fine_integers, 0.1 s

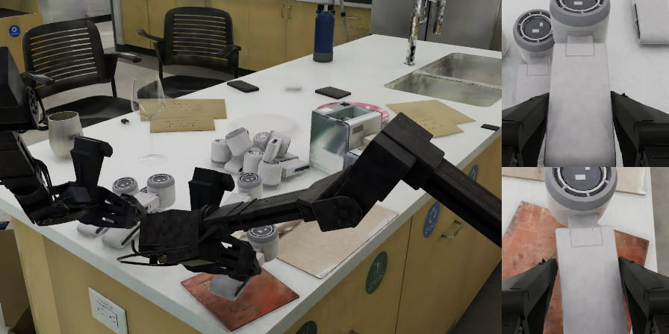R 437 37 62, 53 -60 -60, -67 -73 13, 47. L 605 226 83, 72 -54 -44, -59 -80 1, 44. Camera -285 107 577, 90 -10 -42, -11 -99 0
43674,3690,6208,23347,-8256,10834,4718,60516,22629,8274,22880,-7457,14285,4391

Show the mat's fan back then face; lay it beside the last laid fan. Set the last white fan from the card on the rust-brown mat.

43419,3989,2762,23036,-7634,11392,374,60370,21022,3728,23168,-7904,13837,3950
